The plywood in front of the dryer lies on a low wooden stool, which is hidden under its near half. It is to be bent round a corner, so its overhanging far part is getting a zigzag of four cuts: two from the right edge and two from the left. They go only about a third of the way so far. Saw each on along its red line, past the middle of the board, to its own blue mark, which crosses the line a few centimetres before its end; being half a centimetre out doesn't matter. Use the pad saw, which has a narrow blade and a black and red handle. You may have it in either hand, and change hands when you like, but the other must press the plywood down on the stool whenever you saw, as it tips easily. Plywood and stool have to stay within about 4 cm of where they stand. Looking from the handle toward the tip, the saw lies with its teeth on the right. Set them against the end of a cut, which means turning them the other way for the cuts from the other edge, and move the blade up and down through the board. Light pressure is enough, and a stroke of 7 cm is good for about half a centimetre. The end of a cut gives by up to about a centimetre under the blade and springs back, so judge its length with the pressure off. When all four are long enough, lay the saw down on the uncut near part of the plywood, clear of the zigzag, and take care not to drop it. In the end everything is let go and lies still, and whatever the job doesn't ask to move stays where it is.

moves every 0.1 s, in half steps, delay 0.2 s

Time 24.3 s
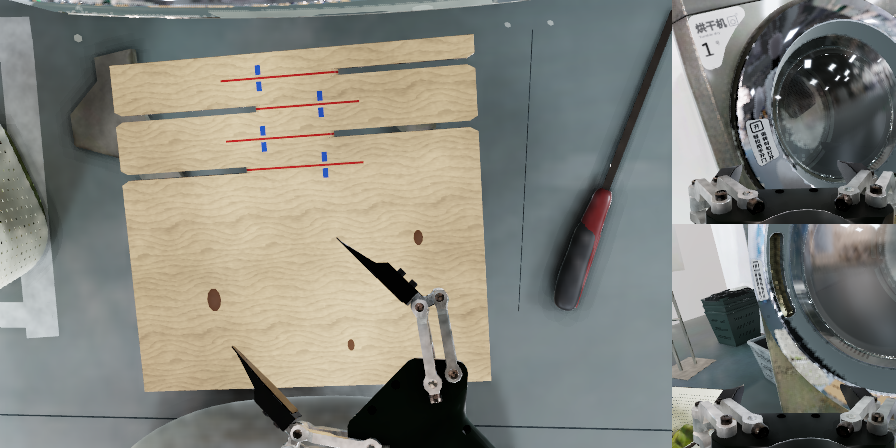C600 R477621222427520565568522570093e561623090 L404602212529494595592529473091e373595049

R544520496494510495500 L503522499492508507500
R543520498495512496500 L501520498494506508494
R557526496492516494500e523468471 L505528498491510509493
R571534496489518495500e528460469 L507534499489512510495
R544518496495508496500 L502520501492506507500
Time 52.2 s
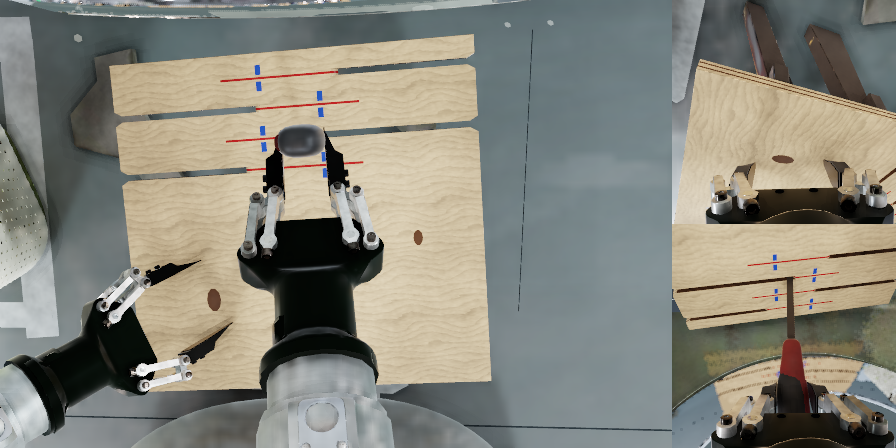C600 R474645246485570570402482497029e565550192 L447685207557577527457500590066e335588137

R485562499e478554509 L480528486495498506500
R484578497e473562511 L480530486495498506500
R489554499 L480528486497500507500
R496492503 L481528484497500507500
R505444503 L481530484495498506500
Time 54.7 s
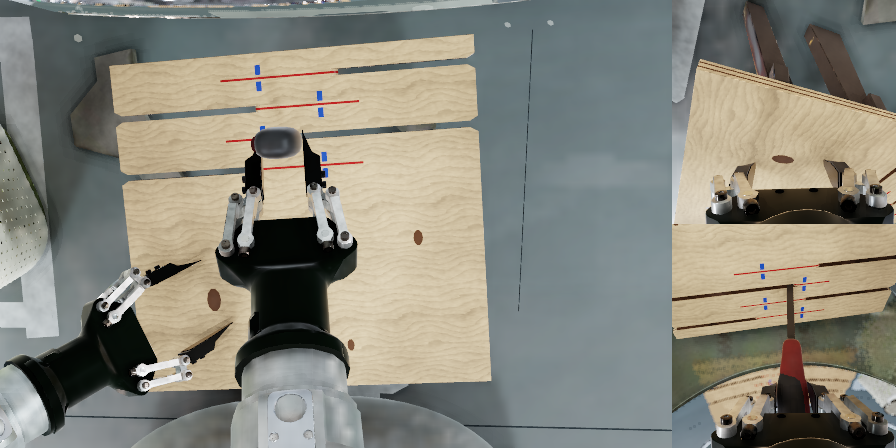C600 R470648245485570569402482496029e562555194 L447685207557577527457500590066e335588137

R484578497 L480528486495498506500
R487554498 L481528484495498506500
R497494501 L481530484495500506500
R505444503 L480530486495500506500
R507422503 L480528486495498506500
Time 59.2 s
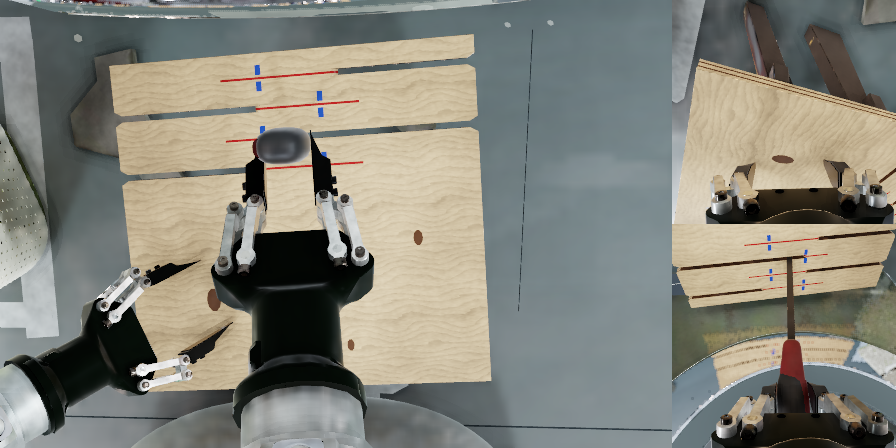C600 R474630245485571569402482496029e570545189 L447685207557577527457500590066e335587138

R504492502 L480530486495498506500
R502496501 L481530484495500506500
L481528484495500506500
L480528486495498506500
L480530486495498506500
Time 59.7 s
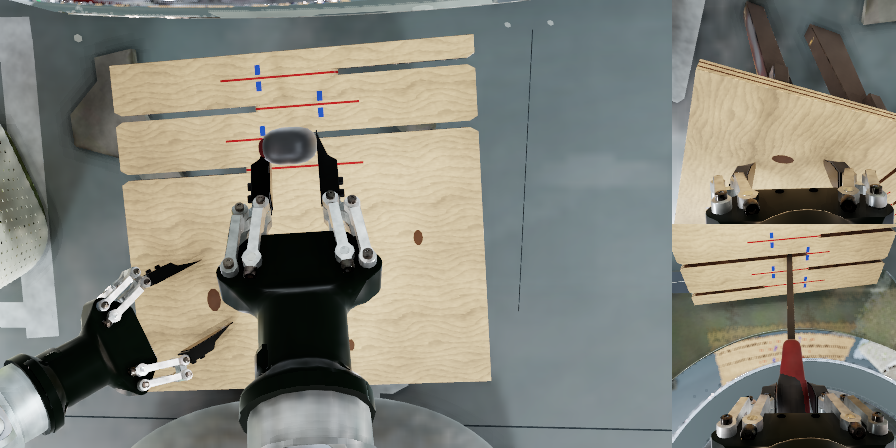C600 R475628246485570569402482496029e571544187 L447685207557577527457500590066e335587138

L481530484497500507500
L481528484497500507500
L481528484495498506500
R522516501 L479530483495498506500
R545532503 L481530484495498506500
R565548504 L481528484495500506500
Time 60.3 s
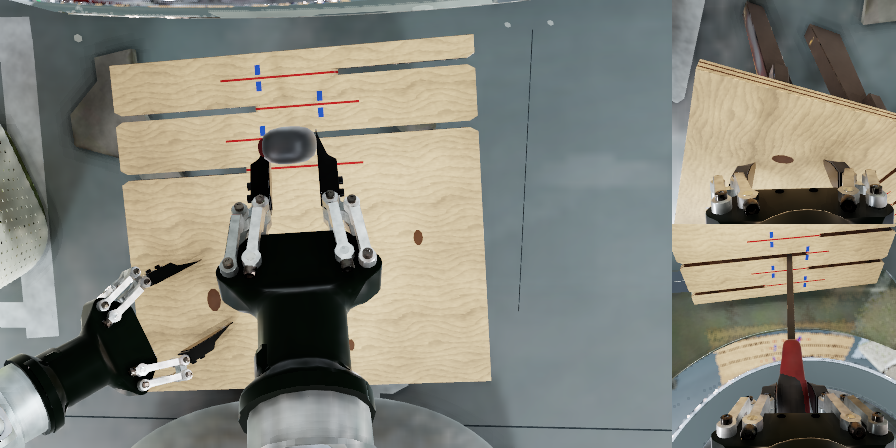C600 R475628246484570570402482496029e572544187 L447685207557577527457500590066e335587138

R569552504 L481528484495500506500
R567550503 L481528484495500506500
R570550502 L480530486495498506500
R570550502 L480530486497498507500
R570552502 L481528484495500506500
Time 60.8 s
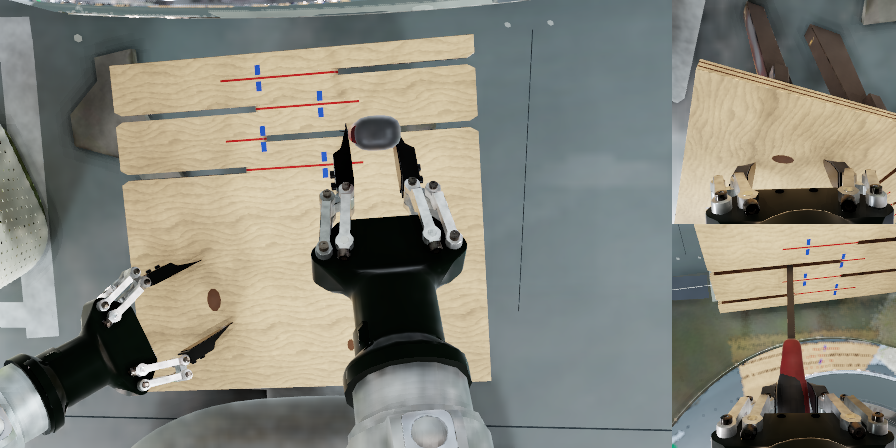C600 R488637247484570570402482495029e581547179 L447685207557577527457500590066e335587138

R569550504 L481528484495500506500
R569550504e523502469 L480530486495500506500
R571550505e523500471 L480530486495498506500
R571550505 L478528485497498507500
R571548505 L479528483497498507500
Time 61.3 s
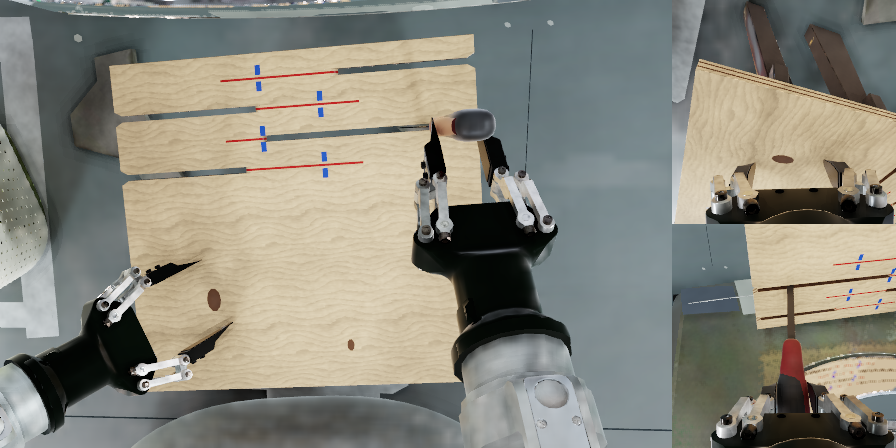C600 R503649248483570569402482495029e588550170 L447685207557577527457500590066e335587138

R565546502 L481528484495500506500
R554534508 L481530484495500506500
R544524514 L480530486495500506500
R526494539 L480530486495498506500
R511472556 L481530484495498506500
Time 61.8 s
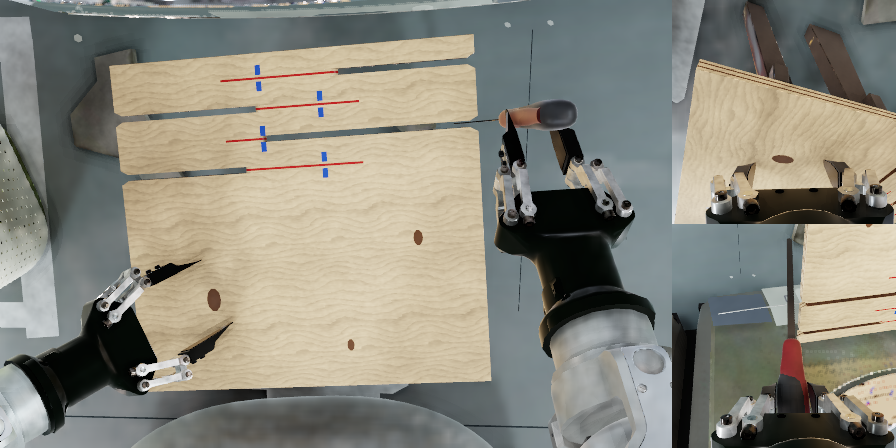C600 R516657249484570569402482496029e592551165 L447685207557577527457500590066e335587138

R498454570 L481528484495498506500
R493456565 L481528484495500506500
R497476539 L481528484495500506500
R498490514 L480530486497500507500
L480530486497498507500
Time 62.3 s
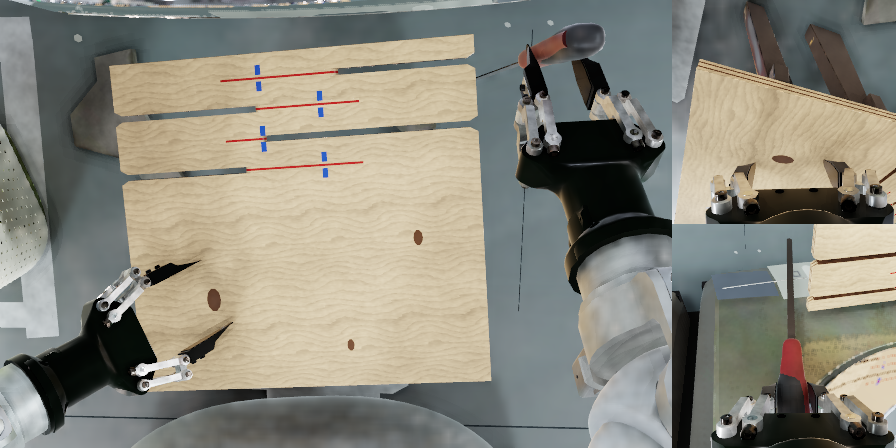C600 R518651262485571569402482497029e591548166 L447685207557577527457500590066e335587138

L479528483495498506500
L479528483495498506500
L481530484495500506500
L481530484495500506500
L480530486495498506500
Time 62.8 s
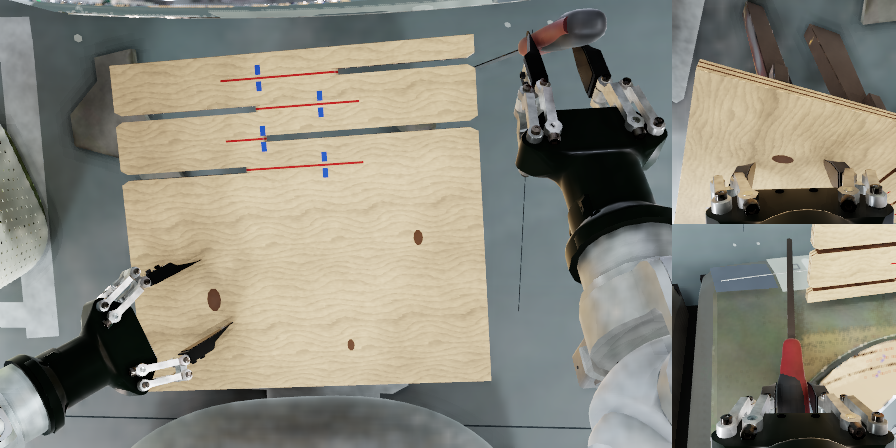C600 R518651263485570569402482496029e590547167 L447685207557577527457500590066e335587138

L479530483495498506500
L479528483495498506500
Re490478513 L481528484495500506500
Re476454526 L481530484495500506500
Re468442536 L480530486495500506500
Re463440536 L478528485495498506500
R506500501e456436537 L478528485495498506500
R509496504e449432538 L481530484497498507500
R511496505e444430540 L481528484497500507500
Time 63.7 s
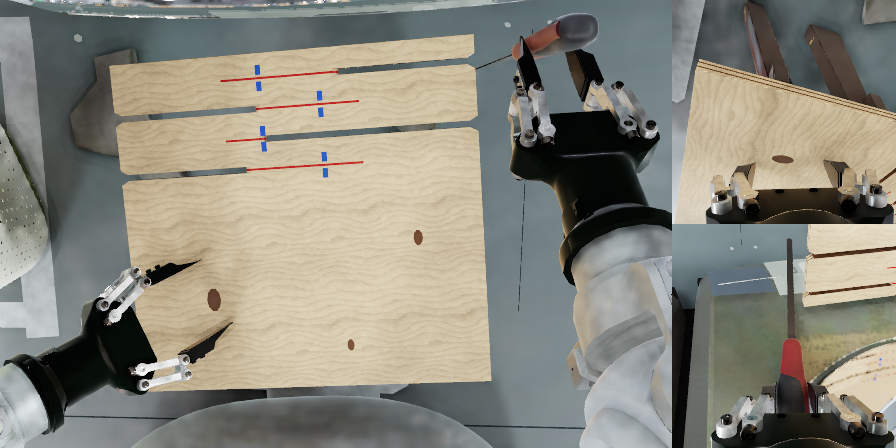C600 R517651263484571569402482496029e585539173 L447685207557577527457500590066e335587138

R514496504e436430541 L481528484495500506500
R514494507e442440534 L479530483495500506500
R514492507 L478530485495498506500
R513492506 L480530486495498506500
R508492506 L481530484495498506500
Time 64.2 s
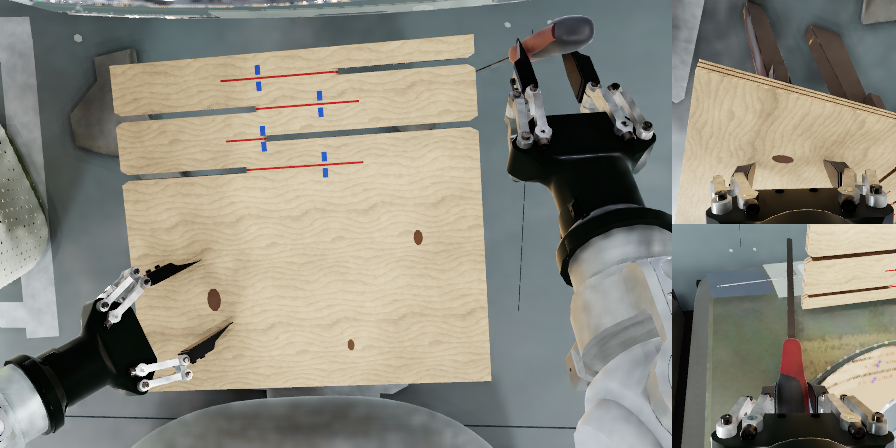C600 R517652262484571569402482496029e576529180 L447685207557577527457500590066e335587138

R505496504 L481530484495498506500
R503496504 L479530483495500506500
R504498502 L481528484495500506500
L480528486495498506500
L478530485495498506500
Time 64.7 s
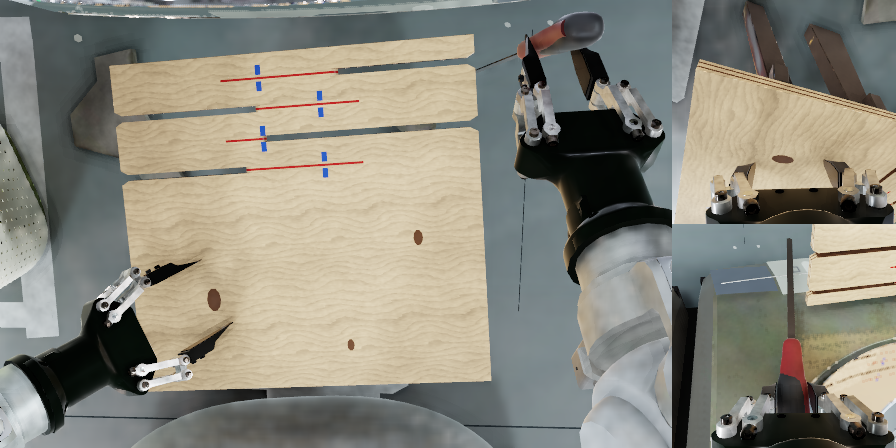C600 R518651263485571569402482496029e574526181 L447685207557577527457500590066e335587138

L481530484495500506500
L481528484495500506500
R489500499504500502490 L480528486495498506500
R478500499506500501490 L478530485495498506500
R466506493 L479530483495500506500
R457508493e494520513 L481528484497500507500
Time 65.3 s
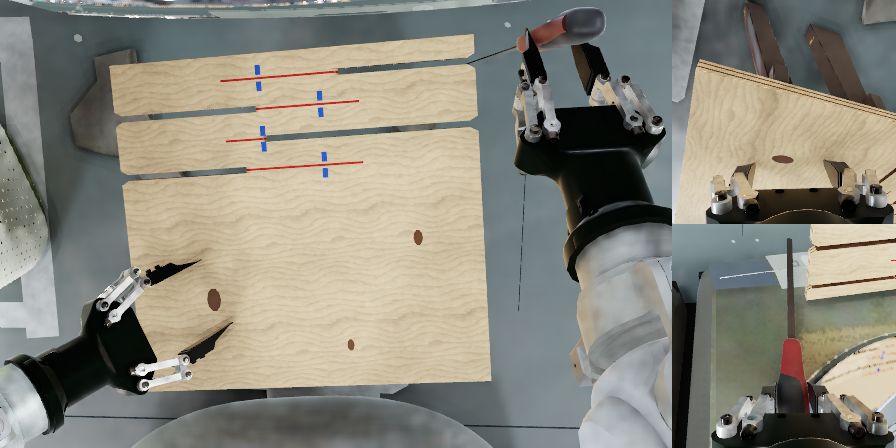C600 R518650264485569571402482496029e573526182 L447685207557577527457500590066e335587138

R442512492e488530521 L480528486497498507500
R429518491 L479530483495498506500
R443510495 L479530483495498506500
R443512495 L481530484495500506500
R440518496e477540525 L481530484495500506500
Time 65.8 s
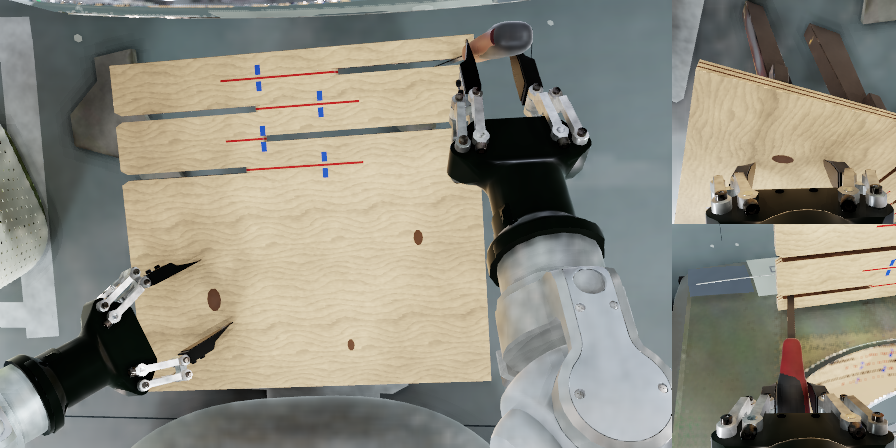C600 R506653262485568571402482496029e568532187 L447685207557577527457500590066e335587138

R431520492e479546526 L480530486495498506500
R432518494 L479530483495498506500
R427518496 L479530483495498506500
R432520494 L481530484495500506500
R434518495e473548520 L481530484495500506500
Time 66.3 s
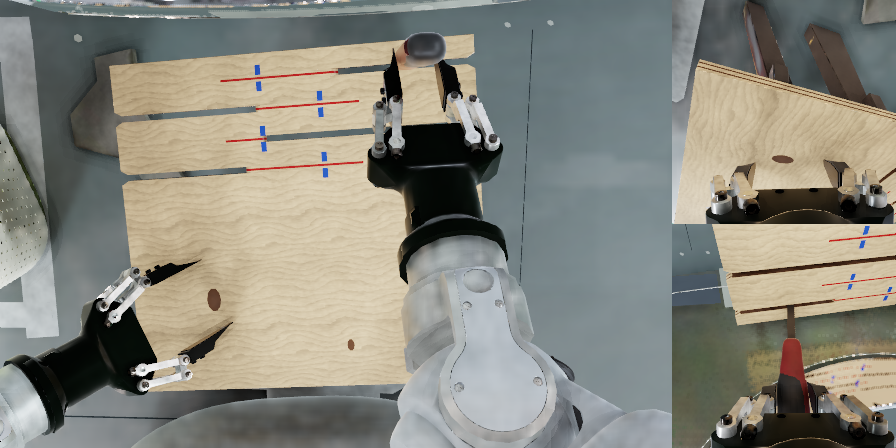C600 R492658261485568571402482496029e562539193 L447685207557577527457500590066e335587138

R434518495e477554516 L480530486495500506500
R460464496 L478528485495498506500
R491406500 L479528483495498506500
R509374504 L481530484494498508500
R512378499e556440456 L481530484494500508500
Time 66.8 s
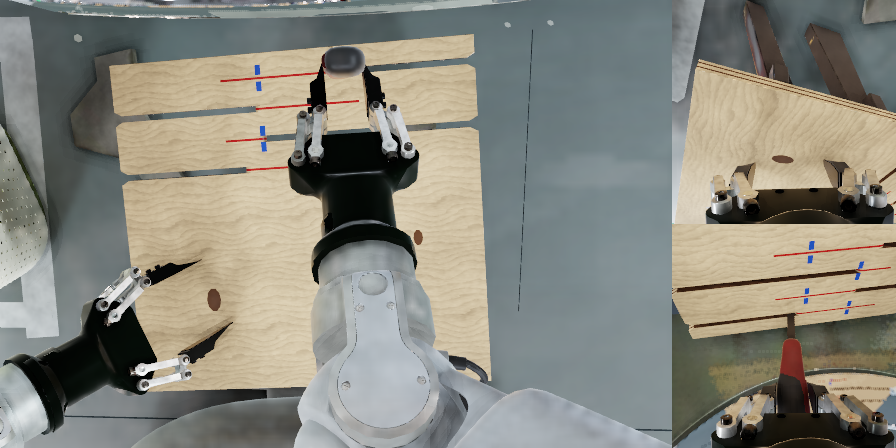C600 R479660259485569571402483496029e555546197 L447685207558577527457500590066e335587138

R512380499e555446453 L481528484497500507500
R513378502 L479528483497500507500
R500454500 L479530483495498506500
R487530498 L479530483495498506500
R483580490 L481530484495498506500
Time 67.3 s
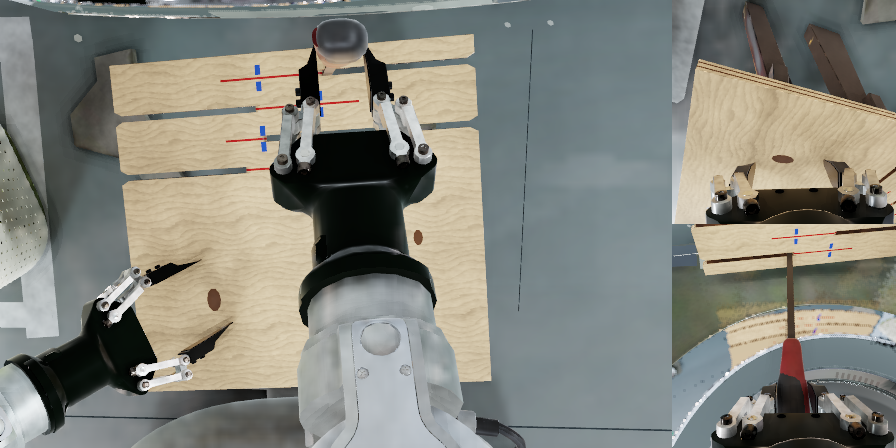C600 R482628261485568571402482496029e567529188 L447685207557577527457500590066e335587138

R486556496 L481528484495500506500
R486554498 L481528484495500506500
R485564499 L481530484495498506500
R482578496 L478530485495498506500
R488554497e487550514 L479528483495500506500
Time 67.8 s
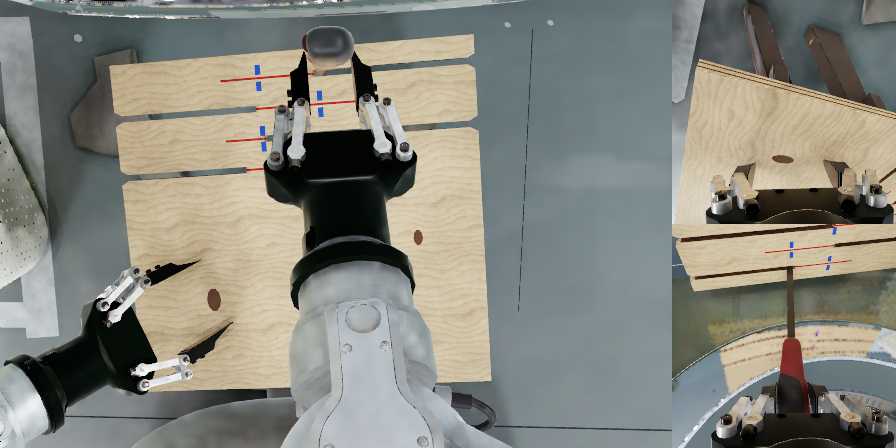C600 R479641260485568572402482496029e562536192 L447685207557577527457500590066e335587138

R487552498e490554511 L481528484495500506500
R487562500 L480530486495498506500
R483574499 L480530486495498506500
R486552498 L481528484495500506500
R498476499e520504490 L481528484495500506500
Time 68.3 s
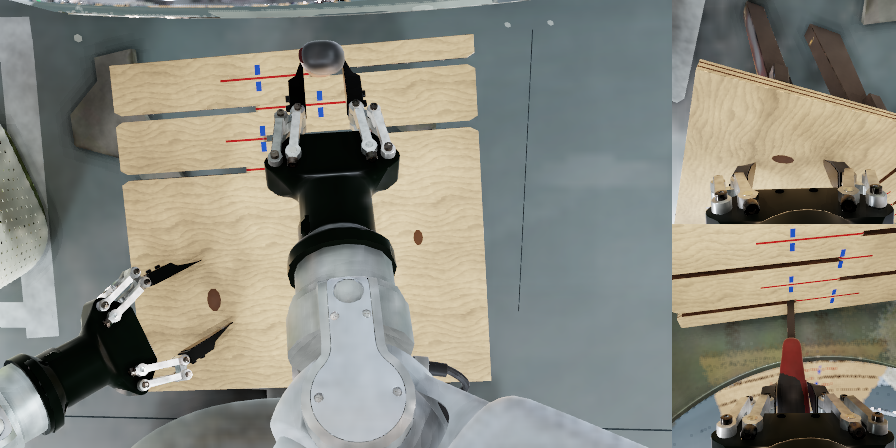C600 R476657260485568571402482496029e558547196 L447685207557577527457500590066e335587138

R508408502e548464474 L480530486497498507500
R511374505 L478530485497498507500
R512374503 L481528484495498506500
R513378500 L481530484495500506500
R513378500 L481530484495500506500
